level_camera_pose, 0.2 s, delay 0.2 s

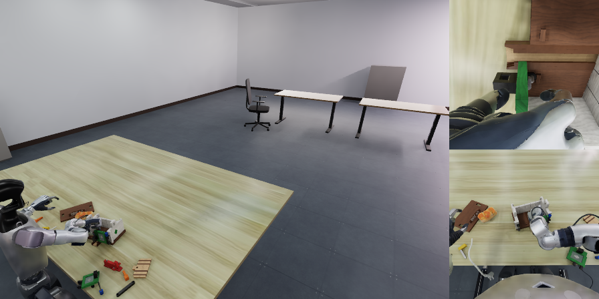R -752 1025 1106, 26 96 -8, 27 0 96, 33, tips -3 72 135, -1 119 133, -11 81 87, -26 81 86, -39 85 77. L -1025 895 1209, 61 60 51, 22 -75 62, 42, tips 0 70 136, -1 127 135, 12 82 88, 27 82 88, 40 85 79. Camera 1109, 0 41 91, 100 0 0
R312756527526596492527500596033t500500500i500500500m500500500r500500500l500500500 L244724552561560551522425562042t500500500i500500500m500500500r500500500l500500500

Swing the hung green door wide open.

R312757526526596492528501596030 L244724552561561551522425563046t500501500i500499500
